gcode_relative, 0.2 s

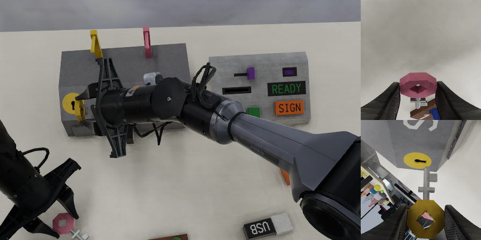R 393 188 145, 36 73 -58, -78 -10 -61, 35. L 226 233 51, -21 -32 -92, 77 -64 5, 36. Camera -16 37 729, 55 -2 -84, -4 -100 0

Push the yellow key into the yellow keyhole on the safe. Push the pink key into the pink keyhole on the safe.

T1 G91 G1 X5.8 Y11.7 Z0.8 A1.6 B1.6 C-0.4 S0.0
T2 G91 G1 X0.5 Y1.1 Z1.8 A1.0 B-1.9 C-0.7 S0.0
